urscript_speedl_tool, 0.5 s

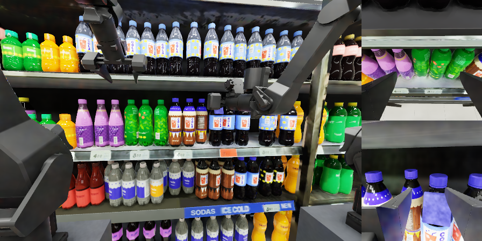R 169 -23 560, -32 -6 95, 95 0 32, 45. L -212 -93 470, -7 64 77, 100 0 9, 86. Camera 194, 0 11 99, 100 -1 0

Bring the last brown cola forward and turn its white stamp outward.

speedl(in_tool([-0.005, -0.086, 0.092, -0.28, 0.00, -0.04]), a=5) # right
rq_move(118) # right
speedl(in_tool([0.000, 0.000, 0.000, 0.00, 0.00, 0.00]), a=5) # left
rq_move(0) # left
